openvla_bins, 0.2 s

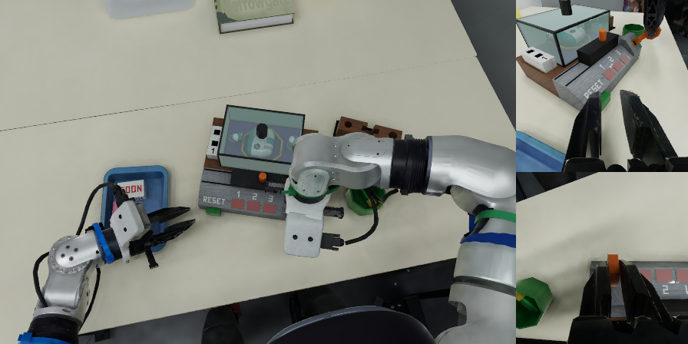R 63 79 620, -4 53 85, -99 -12 3, 8. L -116 73 623, 86 -30 42, 44 84 -31, 15. Camera 686, 0 -35 -94

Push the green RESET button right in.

128 128 128 128 128 128 0 128 128 128 128 128 128 50
